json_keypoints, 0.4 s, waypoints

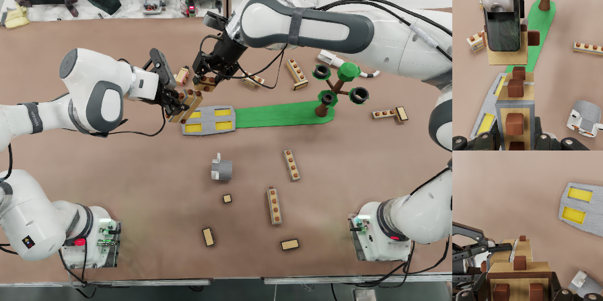R 383 82 339, -28 56 -78, 25 -74 -62, 63. L 344 157 286, 16 -54 -83, -92 -38 7, 31. Camera -94 18 1032, 35 1 -94, -1 -100 -1
{"right": {"points": [415.8, 15.5, 432.8, 372.1, 113.4, 364.7, 393.1, 51.4, 313.1]}, "left": {"points": [324.4, 221.4, 385.3, 320.2, 146.9, 287.9, 367.7, 166.3, 284.5]}}

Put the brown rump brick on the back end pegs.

{"right": {"points": [411.5, 17.5, 441.6, 372.2, 103.1, 364.0, 383.0, 71.8, 336.1]}, "left": {"points": [324.6, 221.2, 385.8, 334.9, 152.6, 287.4, 353.7, 160.3, 286.1]}}
